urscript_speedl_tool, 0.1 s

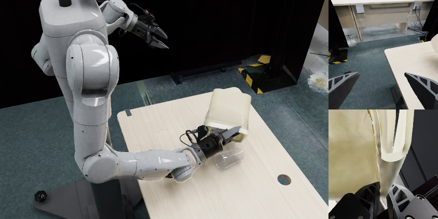R 266 898 863, 86 -31 40, -7 -86 -51, 9. L 3 829 1326, 83 56 3, 3 0 -100, 79. Camera 1083, 0 68 73, 100 0 0

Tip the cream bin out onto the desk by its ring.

speedl(in_tool([0.009, 0.038, -0.002, -0.12, 0.00, 0.61]), a=5) # right
rq_move(255) # right
speedl(in_tool([0.000, 0.000, 0.000, 0.00, 0.00, 0.00]), a=5) # left
rq_move(0) # left
